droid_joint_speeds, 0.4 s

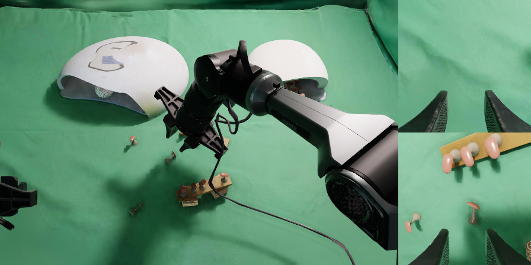R joints 36 121 -94 17 54 68, 340 24 72, 2 34 -94, -66 -70 -27, 29. L joints -16 52 -36 13 51 -18, 209 282 153, 50 0 -86, -2 -100 0, 30. Camera -1 -13 681, 50 0 -86, -1 -100 0

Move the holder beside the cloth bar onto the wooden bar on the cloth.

[0.06, 0.23, -0.34, -0.18, 0.26, 0.25, 0.70, 0.00, 0.00, 0.00, 0.00, 0.00, 0.00, 0.70]
